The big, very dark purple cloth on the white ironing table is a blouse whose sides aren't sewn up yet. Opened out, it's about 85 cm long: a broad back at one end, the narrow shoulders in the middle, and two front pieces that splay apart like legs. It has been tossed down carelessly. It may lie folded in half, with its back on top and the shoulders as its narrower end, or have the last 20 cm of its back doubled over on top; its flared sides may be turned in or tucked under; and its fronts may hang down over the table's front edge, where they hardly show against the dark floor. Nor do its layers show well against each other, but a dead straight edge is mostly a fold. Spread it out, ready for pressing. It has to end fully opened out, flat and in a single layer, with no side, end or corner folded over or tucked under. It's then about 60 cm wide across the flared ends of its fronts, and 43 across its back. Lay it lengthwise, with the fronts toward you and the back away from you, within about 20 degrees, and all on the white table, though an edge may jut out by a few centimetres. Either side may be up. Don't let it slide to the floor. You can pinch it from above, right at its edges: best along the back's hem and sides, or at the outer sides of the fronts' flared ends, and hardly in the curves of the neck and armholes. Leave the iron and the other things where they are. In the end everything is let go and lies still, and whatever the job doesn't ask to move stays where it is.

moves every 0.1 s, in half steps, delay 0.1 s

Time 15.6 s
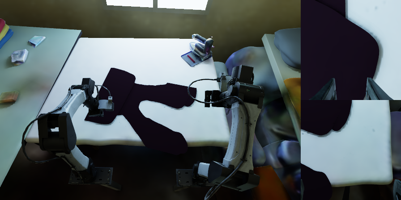C559 R574658344502589545600500495098 L432714359520598509510507401036

L558490569514442473500
L558492573516442473500
L556494573516442473500
L556498575516444473500
L556504573514444473500
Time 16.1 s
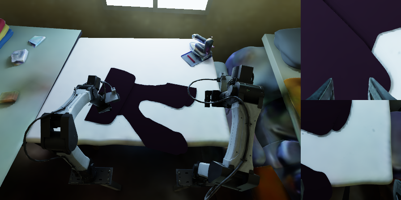C559 R574658344502589545600500495098 L441712368526594523542510410039

L554510573514444473505
L554516571511442475505
L550520571511442475500
L546522571513442477500
L529522556511456483500
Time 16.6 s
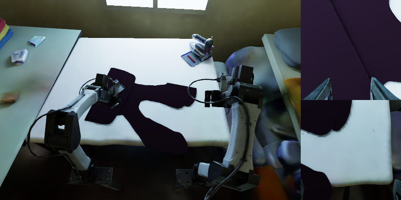C559 R574658344502589545600500495098 L452712379529588537569508428044

L525522552511458485500
L521520549511460487500
L523522549511462489500
L518522539509472490500
L514524535509474490500
